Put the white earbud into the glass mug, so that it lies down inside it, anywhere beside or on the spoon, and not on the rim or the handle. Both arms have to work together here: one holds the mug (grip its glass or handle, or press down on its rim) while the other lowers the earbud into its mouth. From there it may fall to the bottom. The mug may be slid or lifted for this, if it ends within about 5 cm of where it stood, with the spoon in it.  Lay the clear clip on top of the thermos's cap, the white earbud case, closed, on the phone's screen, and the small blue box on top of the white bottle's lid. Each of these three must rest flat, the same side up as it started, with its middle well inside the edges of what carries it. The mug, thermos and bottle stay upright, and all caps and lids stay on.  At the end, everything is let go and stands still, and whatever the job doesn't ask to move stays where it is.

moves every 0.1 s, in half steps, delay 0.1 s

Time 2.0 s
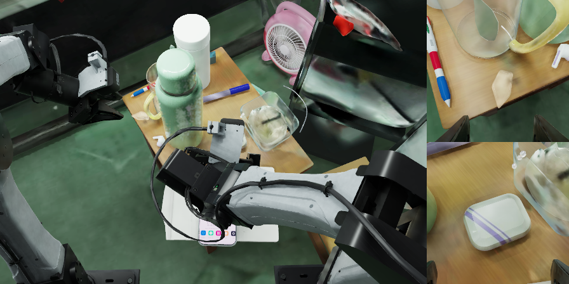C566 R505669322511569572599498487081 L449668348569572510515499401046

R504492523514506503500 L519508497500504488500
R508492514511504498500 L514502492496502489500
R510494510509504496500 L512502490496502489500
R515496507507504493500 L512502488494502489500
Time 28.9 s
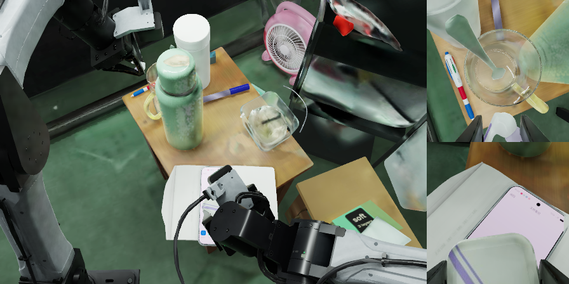C566 R500666296457570557580501560064 L464643355544590500518491402027

R495524503
R497522504
R495516503
R495508503
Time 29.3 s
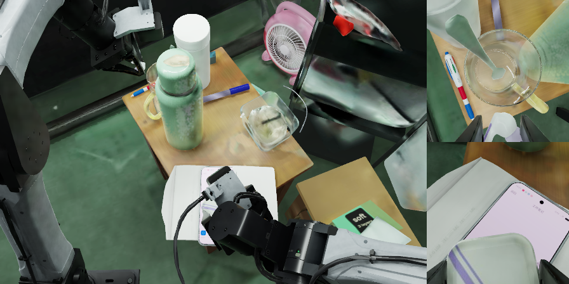C566 R500669296457570557580501560064 L464643355544590500518491402027

R496504501
R498504502502500500530
R500506500500500500530
R502508500500500498518
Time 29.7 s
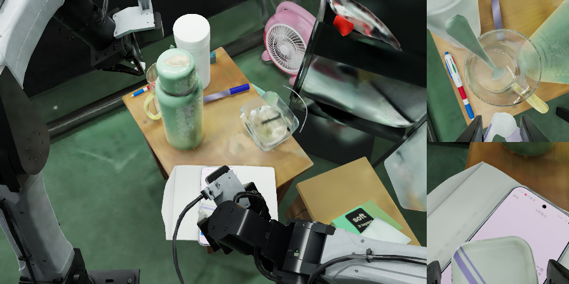C566 R499669297456569557580502560084 L464643355544590500518491402027

R504510499
R504510499
R507510497
R507510497
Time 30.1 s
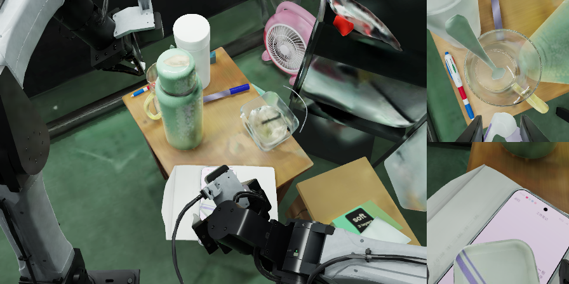C566 R498669297455569557580502560093 L464643355544590500518491402027

R507510497
R509498494
R512486490
R522464482
R526444472
R530432483495498493495
R537438497488496488495
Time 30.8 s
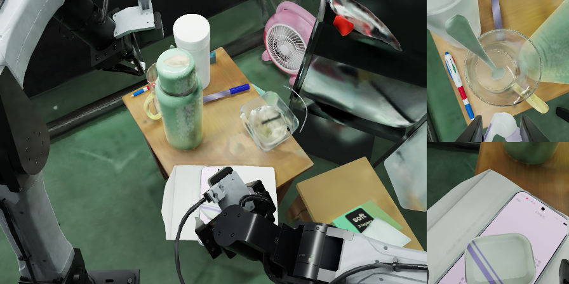C566 R499662294452567557578504562092 L464643355544590500518491402027

R547450533480492478494
R545456553473484472494
R534458580470472474494
R516464586470458478494
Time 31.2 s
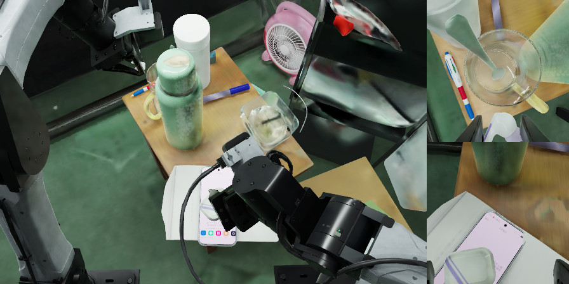C566 R507650305459572555582504557084 L464643355544590500518491402027

R505474594472444485494
R494476599475436493494
R487476603481432503494
R484480609486432508494
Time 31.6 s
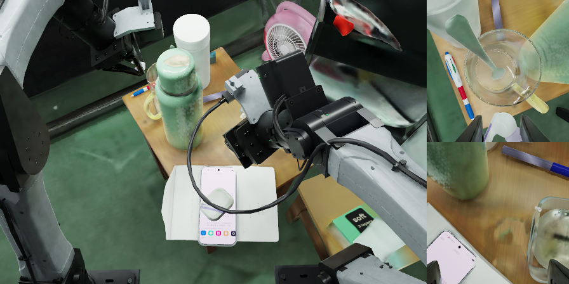C566 R512646327461584538574504567075 L464643355544590500518491402027

R482488607490432512494
R482492607493434517494
R480498608496438520494
R480502608500442522494
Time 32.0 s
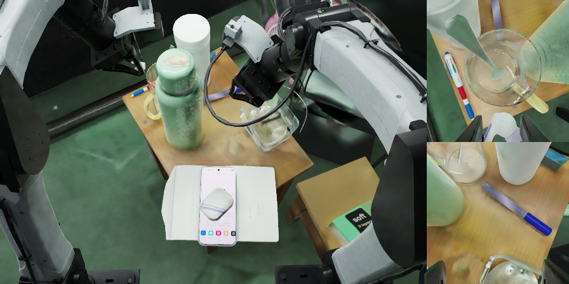C566 R511645351451583525554507584067 L464643355544590500518491402027

R475510603503446525494
R473516599505448529494
R468526584504452531494
R464534573504456533494
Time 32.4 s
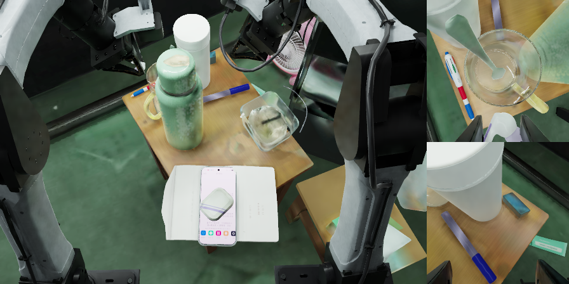C566 R510647375439577518532504595058 L464643355544590500518491402027

R457546547500460535494
R451554534495464536494
R449560511492472533494
R452562497489478528494
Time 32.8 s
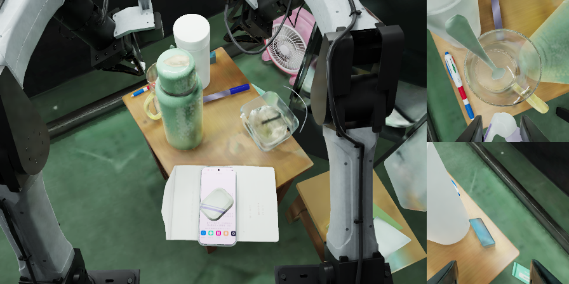C566 R505655389428568511515499599050 L464643355544590500518491402027

R459550482486486520494
R464536485491490517494
R470518484492492513494
R473512483492494513494
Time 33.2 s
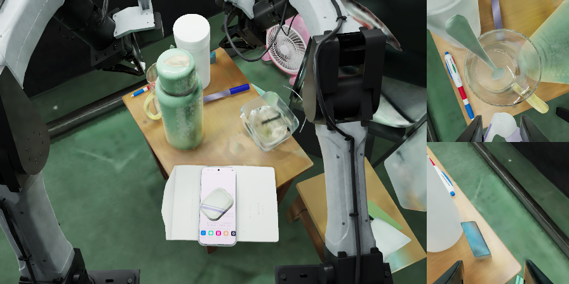C566 R502662390423564507510501600042 L464643355544590500518491402027

R477514479488494510494
R480516478486496510500
R480516476486496510500
R480516476486496510500
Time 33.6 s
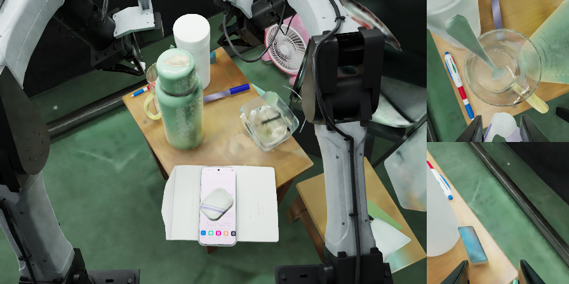C566 R501662391423563507509499600035 L464643355544590500518491402027

R482514476484496507500
R482508478486496508500
R482508478486496508500
R482508478486496508500
R482508478486496508500
R482508478486496508500
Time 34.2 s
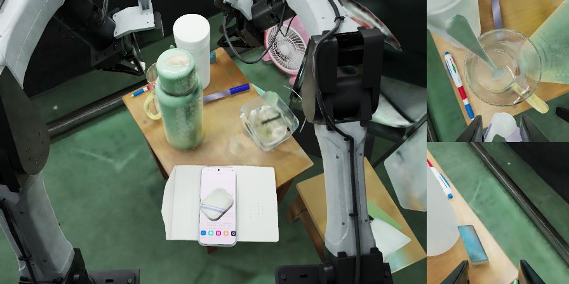C566 R501663390422563507509500600035 L464643355544590500518491402027

R483508481486496508500
R488508486489498506500
R496504491493500503500
R499500494
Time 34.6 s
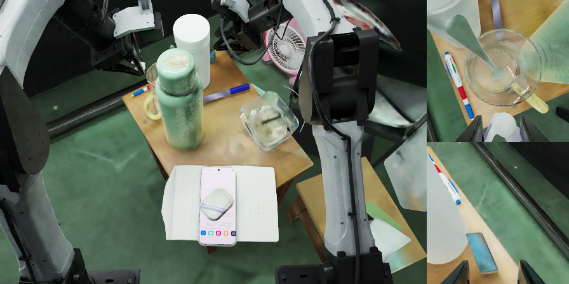C566 R499664389421561503507504600035 L464643355544590500518491402027

R501500496
R499500494
R499500494
R501500494
R501498494
R499498494
R501498494
R501500494
R499498494
R499498494
R499498494
R501498494
R501498494
R501498494
R501498496
R496504491
R492510488
R490514488
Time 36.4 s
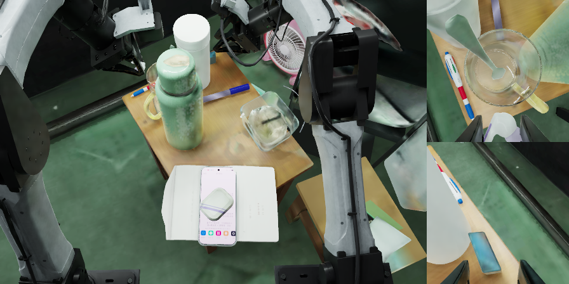C566 R499666387421561502507506600035 L464643355544590500518491402027

R488500498
R493482507507500503500
R496472509507502503500
R500472508506502501500
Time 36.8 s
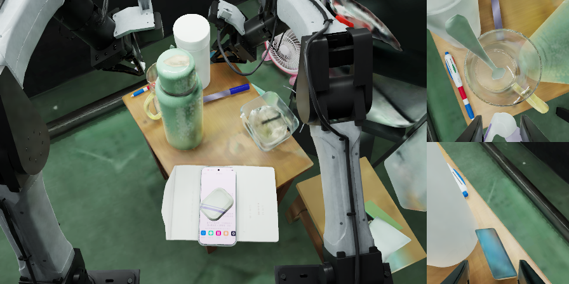C566 R497671385421561500506509599035 L464643355544590500518491402027

R500472508506502501500
R501472506506502501500
R501472506506502501500
R501472506506502501500
R501474506
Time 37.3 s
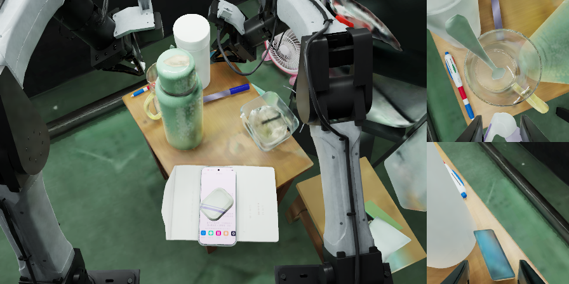C566 R497671386420561500506509599035 L464643355544590500518491402027

R501474504
R501474504
R501474504
R501472504
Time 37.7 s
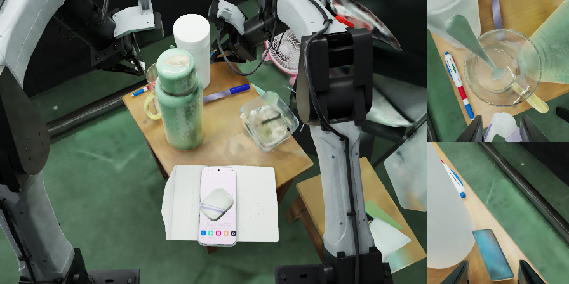C566 R497671386420561500507508599035 L464643355544590500518491402027

R501472504
R501472504
R501472504
R501472504
R501472504
R501474504
R502482502
R502494500
hold
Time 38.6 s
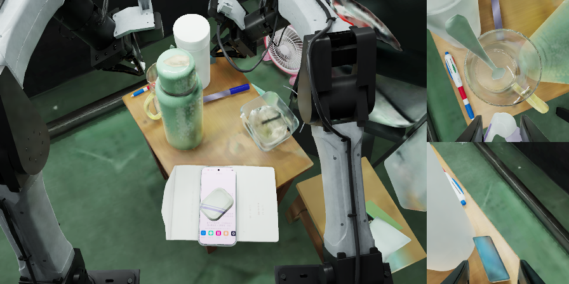C566 R497667386420560502507506600035 L464643355544590500518491402027

R502506498
R502504500
R502504500
hold
R502504500
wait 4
R502510500
R502518498
R498530498
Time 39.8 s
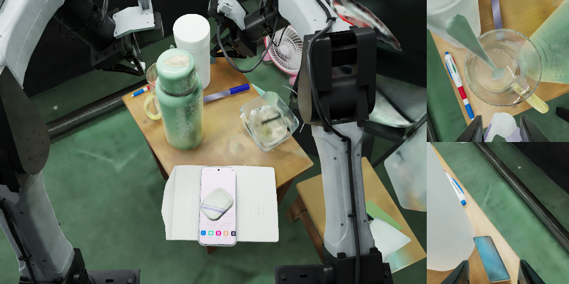C566 R497667386420560502507506600035 L464643355544590500518491402027

R494538499
R489538502
R487538504
R486538501
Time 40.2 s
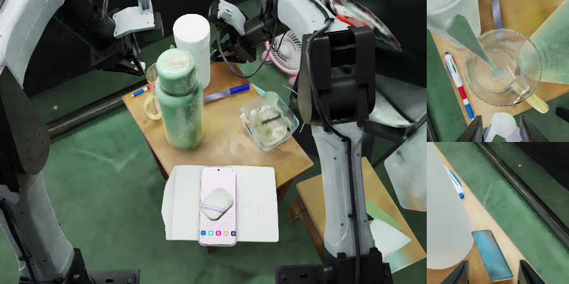C566 R497671386420560502508506600035 L464643355544590500518491402027

R484538499
R488534498
R493532497
R495532495
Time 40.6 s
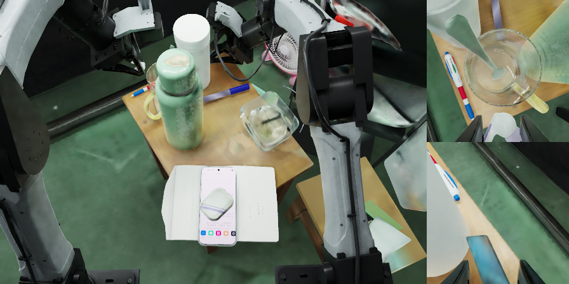C566 R495672387420560504507504600035 L464643355544590500518491402027

R495532495
R495530493494498499500
R495530493
R495530493494498499500
R495530493
R495530493
R495530493494498499500
R495530493
R495530493494498499500
R495530493
R495530493494498499500
R497528493
R497528495
R497528495
R497528495
R497528495
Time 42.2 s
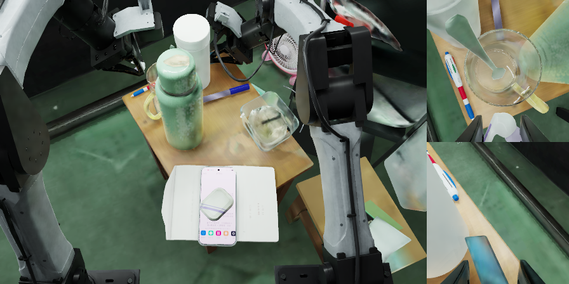C566 R495672387420560504508504600035 L464643355544590500518491402027

R497526495
R497522495
R496514497
R496512497
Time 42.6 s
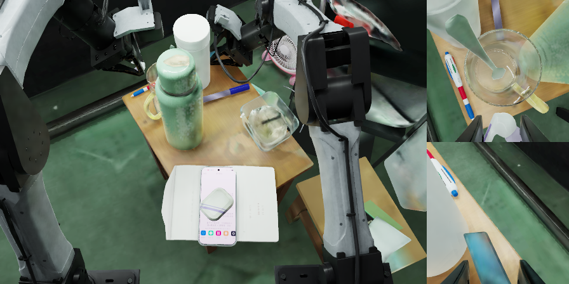C566 R495674386420560503507505600035 L464643355544590500518491402027

R496512497
R498508498
R500506500
R500504500
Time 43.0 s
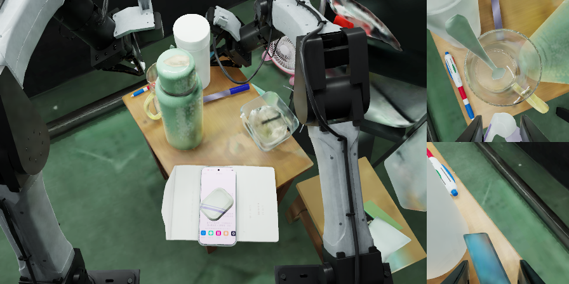C566 R495675386420560502507506600035 L464643356544590500518491402027

R500504500
R500504500
R500504500
R500504500500500500495
R500504500500500500495
R500504500500500500494
R500504498500500500494
R500504498498500500494
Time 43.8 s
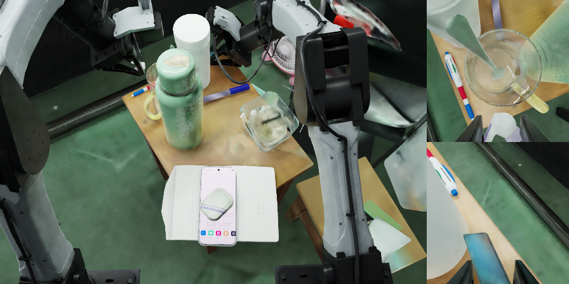C566 R495675386420560502507506600027 L464643355544590500518491402027

R500504498498500500494
R500504498498500500494
R500504498500500500494
R500504500500500500494
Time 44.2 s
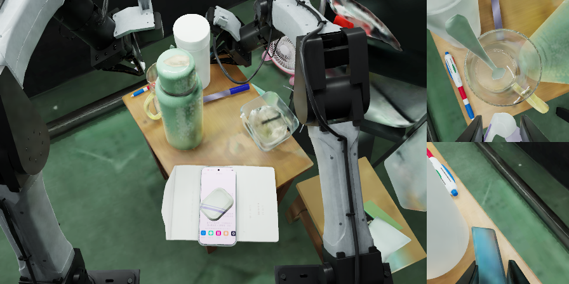C566 R495675386420560502507506600020 L464643356544590500518491402027

R500504498500500500494
R500504498498500500494
R500506498498500500495
R500504498498500500495
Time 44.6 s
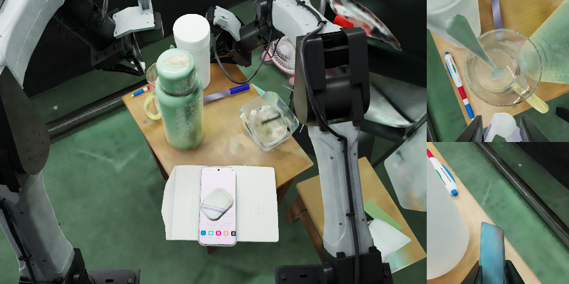C566 R495675386420560502507506600016 L464643356544590500518491402027

R504494501500500500507
R508482501
R516460503
R521438506
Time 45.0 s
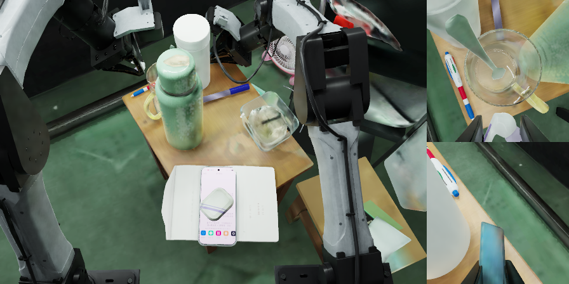C566 R495674386420560502507507600015 L464643356544590500518491402027

R529412506
R536394503
R546376505504510499500
R550364503506520499500
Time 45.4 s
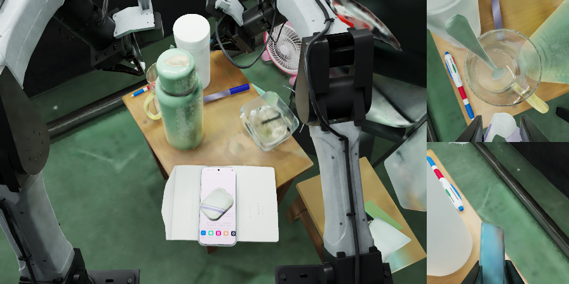C566 R497663388420560503507504600015 L464643356544590500518491402027

R551348501508528500500
R548324505514534501500
R536324501518534501500
R527342495516534501500
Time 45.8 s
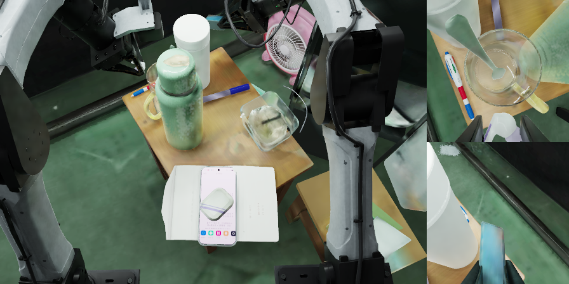C566 R502644388420558512517503599015 L464643356544590500518491402027

R508370479511532498500
R492390468507530497500
R471412450503526496500
R449424436503522494500
